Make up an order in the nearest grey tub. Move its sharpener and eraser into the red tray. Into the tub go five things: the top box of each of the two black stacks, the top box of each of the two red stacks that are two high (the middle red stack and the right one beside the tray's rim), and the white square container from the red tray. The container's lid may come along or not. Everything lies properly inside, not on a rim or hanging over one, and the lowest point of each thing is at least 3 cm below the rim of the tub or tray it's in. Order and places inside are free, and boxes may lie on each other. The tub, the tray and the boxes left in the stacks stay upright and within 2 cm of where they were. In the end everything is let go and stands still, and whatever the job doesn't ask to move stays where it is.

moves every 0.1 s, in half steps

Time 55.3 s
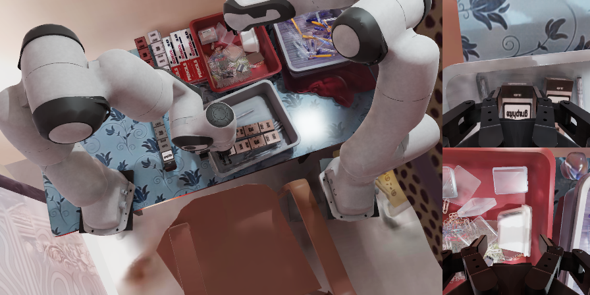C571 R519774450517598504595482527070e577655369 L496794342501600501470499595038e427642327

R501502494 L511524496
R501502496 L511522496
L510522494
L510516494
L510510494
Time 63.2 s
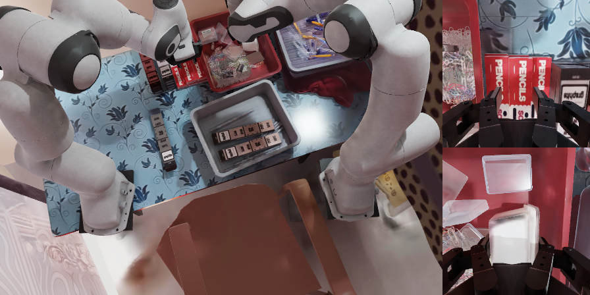C571 R521788450517598504595482525053e576660374 L465783422507600504405508468042e415645346

L505510507
L502506502
hold
hold
L498496498
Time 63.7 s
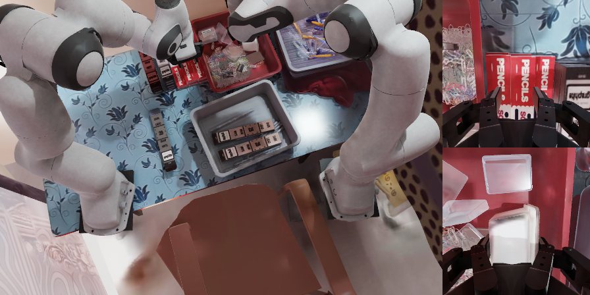C571 R521788450517598504595483525053e576660374 L466785424507600503405507468042e415646348

L498496498
L498496498
L498496498
L498496498
L498496498
L498496498
R498480500 L499504496500500502460
R495458497 L501512496500500502460
R489430495 L501520496498500502462
R487402495 L501528496498500500470
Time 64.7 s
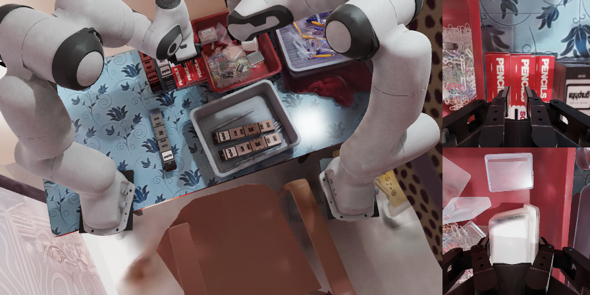C571 R520786449517599503595483525053e576659373 L465785423506600503405507468016e416646348

R488394499 L503530497498500500479
R491392484 L502534498500500500488
R497398467504498499490 L504534501
R501406451504496499490 L505534503
R510432428502494498490 L507534504
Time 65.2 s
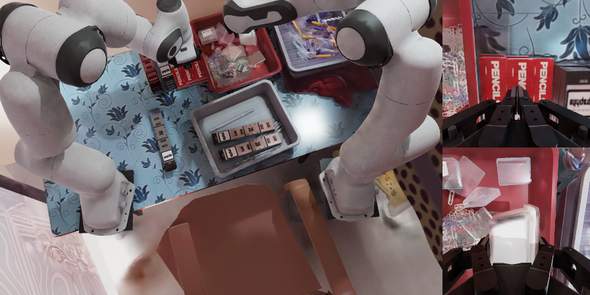C571 R518771444517599503595483527053e579652365 L465789423505600502405506468001e416647350

R516452411502494498490 L508532502
R522468402502494498490 L508532502
R521476425504496499490 L507526504
R519478426506496501490 L508520500
R515478425507496504490 L507516497
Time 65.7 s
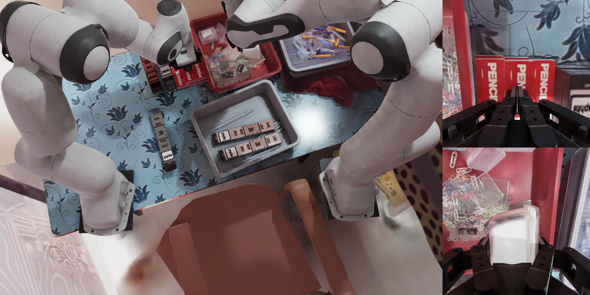C571 R520768428519598501593482531053e582646354 L465792422505600502405506468001e417649352

R513480417509494504490 L508514494
R509478434509496504490 L508512494
R510478430509496504490 L506512491
R508476428509496506490 L505512489
R506478417509496506490 L503512486
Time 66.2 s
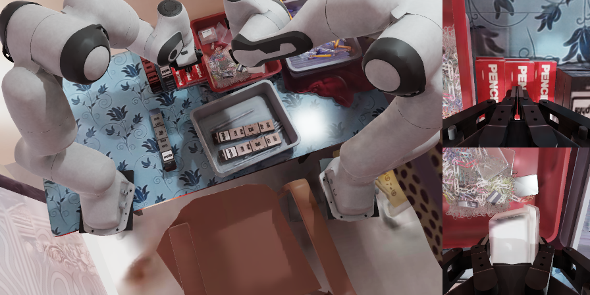C571 R523768415519598501592482534053e584642346 L465792422505600502405506468001e417649352

R504478435511496507490 L501512486
R505476431511496507490 L502510482
R504476427511496507490 L501510480
R505478417509494506490 L499510475
R502478435509494506490 L500510473
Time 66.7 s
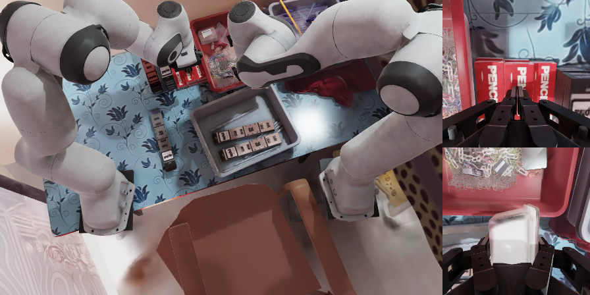C571 R525768398519598502591482537053e588639334 L465792422506600502405506468001e417649352

R503486433511494507490 L499510467
R503494433511494507490 L497510458
R504502427509494506490 L496510454
R503528443509496506490 L495510450
R502550466509498506490 L495510448
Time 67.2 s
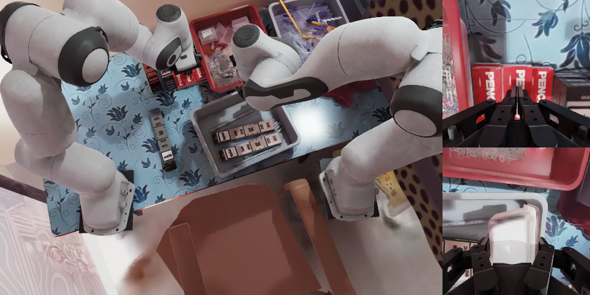C571 R528772384519598503589481541053e590637326 L465792419506600503405506468001e417648350

R499556485508502508490 L495510450
R496566501509502506490 L494510447
R490572510507502506490 L494510445
R484556515507502506490 L495508452
R482550516505502505490 L497494458
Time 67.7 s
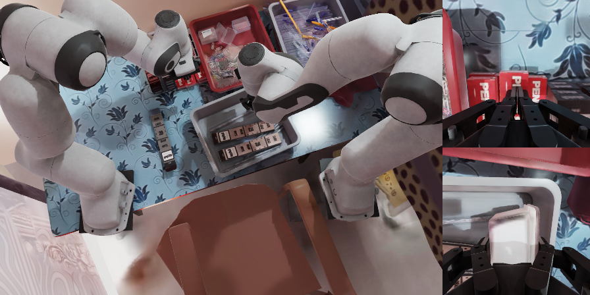C571 R531784382518598505589481541053e587638332 L464793414506600503405506468001e417646348

R481544518505502505490 L497480467
R479528520505502505490 L502468472498500498540
R477516519505502505490 L504460474498500498540
R477504521507502506490 L504460474498500498540
R474498523507502506490 L501468476497500497540
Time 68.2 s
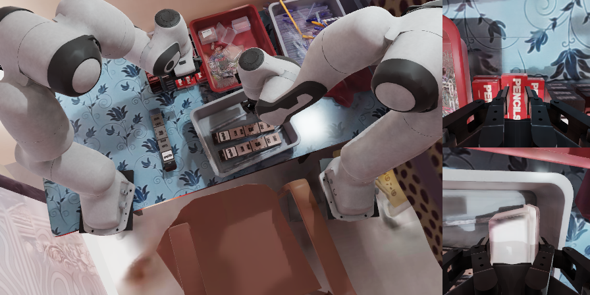C571 R532789381519598504589481541053e585640337 L464788412505600503405506469025e415644344

R474496523507502506490 L502476472496498499537
R474494523507502506490 L505484470494498499528
R477496519505500505490 L507488469495500497520
R483498512 L511490468495498497512
R491502504 L509492467
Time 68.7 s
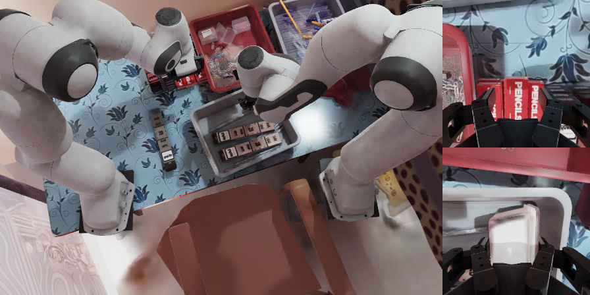C571 R529788384516598507590482540053e584640338 L466786410505600502405506469058e415643341

R496502499 L506492473
R499502496 L503494476
R499500496 L501496480
L501496480
L501496480
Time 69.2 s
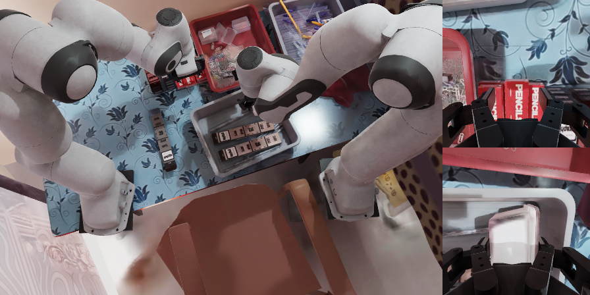C571 R529789384516598507590483540053e584640339 L466785409506600502405506469058e415643341

L501496480
L500496484
L500496490
L499498496
hold
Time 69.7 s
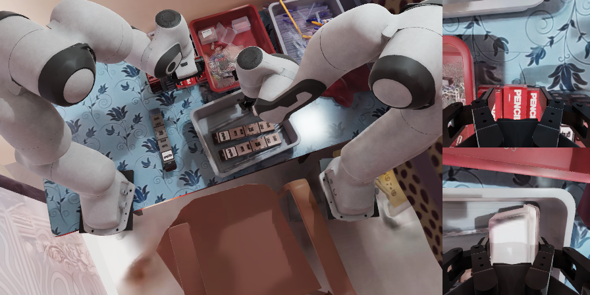C571 R529789384516598507590483540053e584640339 L466785407506600501406506467058e414642339

hold
hold
hold
hold
hold
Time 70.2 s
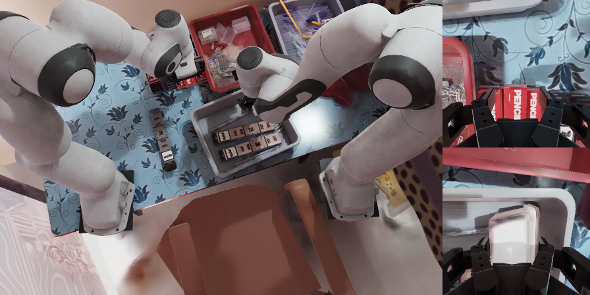C571 R529789384516598507590483540053e584640339 L466785407506600501405506468058e414642339

hold
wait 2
R502498500500500500514 L504516501
R502498500500500500513 L506532499
R502498500500500500513 L508544500
R502498500500500500507 L510554502
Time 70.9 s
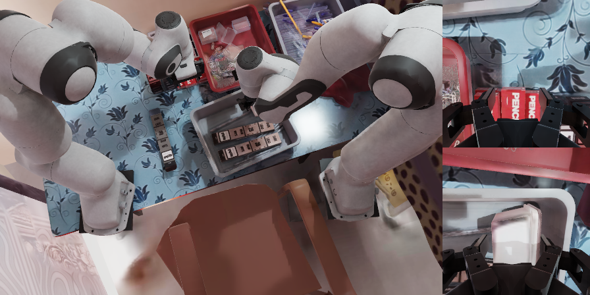C571 R529789384516598507590483540066e584640339 L466787406506600499405506468058e415643341

L513550505
L512546509
R498480498 L512540511
R497460495 L513534513
R497430495 L513526515
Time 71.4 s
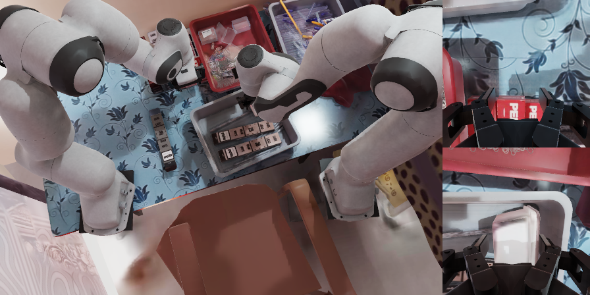C571 R528786385515599507591484539066e585640336 L466794405507600498405506468058e417645345

R501408494 L513518515
R502400492 L511512515
R525410506 L511510515506498501500
R549426517 L511510515506498501500
R571442529 L511510515506498501500
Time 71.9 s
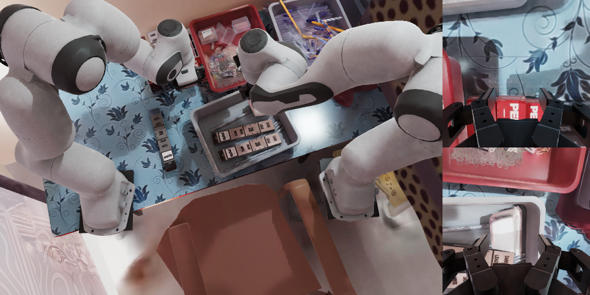C571 R529772387515599508590483539066e592637323 L466794405506600499405506469058e417646346

R563466520 L512508511
R569474522 L508508510
R574476525 L504504511
R583472531 L497502512
R568476524 L496500509
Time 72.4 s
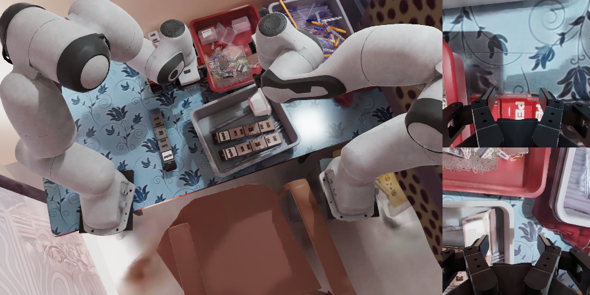C571 R540766394515598509590483539066e597637317 L468796407506600501405506468058e419647348

R567476521 L496498509
R563478519 L496498507
R562480516 L494498509
R558482515 L494498509
R553484512 L492498506
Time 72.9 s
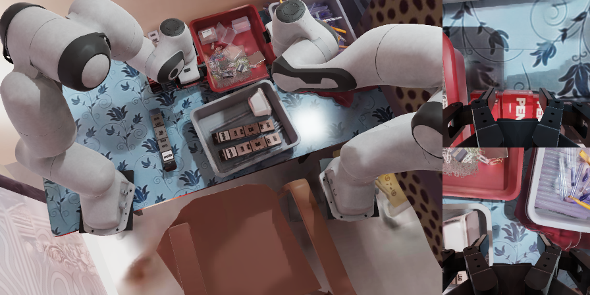C571 R550761400515599508591483539066e601637313 L467796409506600501406506467058e419647349

R538490505 L493498505
R534492504 L493498503
R531494501 L495498503
R532494503 L495498503
R532494503 L495498503
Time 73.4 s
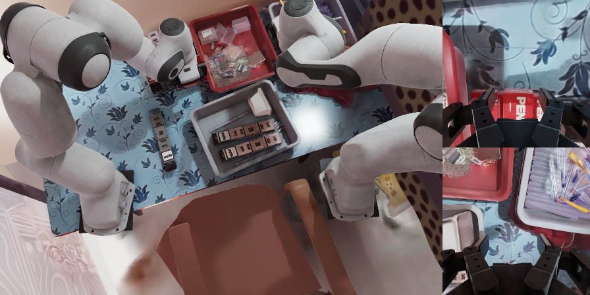C571 R554759402514599508591484539066e602637312 L467796409506600501406506467058e419647349

R534494504 L494498501
R534494504 L494498501
R530496503 L496498499
R525498499
R521500497 L499498496
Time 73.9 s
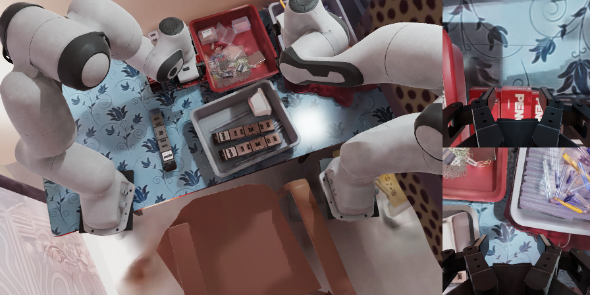C571 R556758403514599508591484539066e603637311 L467796410506600501406506467058e418647349

R519500496497498495500 L501498496
R519500496497498495500 L501498496
R517500498 L503498497498500500460
R511500498 L503498497498500500460
R504500499 L502498498500500500460
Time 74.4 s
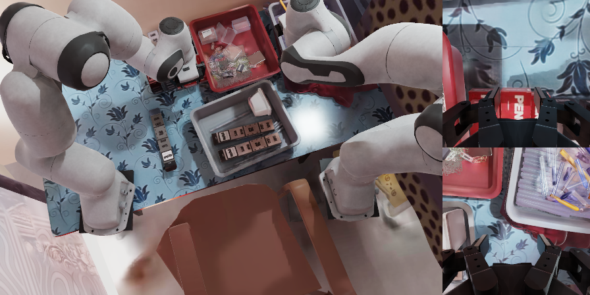C571 R559758403516599507590483540066e603637310 L467796409506600501405506468042e418647349

L500498500500498500460
L500498500500498500461
L500498500500498500461
L500498500500498500461
hold
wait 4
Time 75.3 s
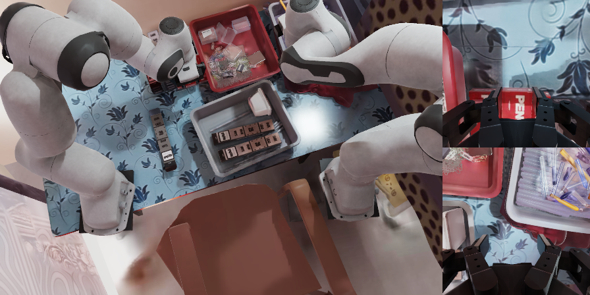C571 R559758403516599507590483540066e603637310 L467796409506600501405506468038e418647349

hold
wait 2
L499480496
L496460489
L498426481
L500400473
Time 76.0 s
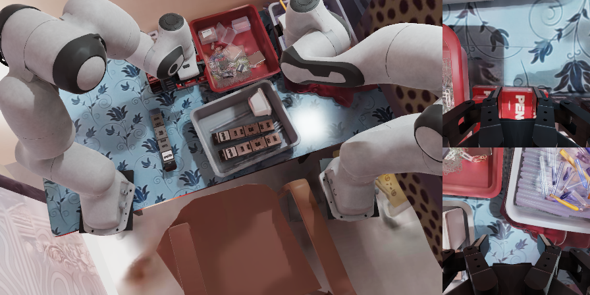C571 R559758403516598507590483540066e602637310 L467791409506600500406505466038e417645345

L505392458502504498490
L504394446502508498490
L503424441502524498490
L501450441504538501490
L503476441504550501490
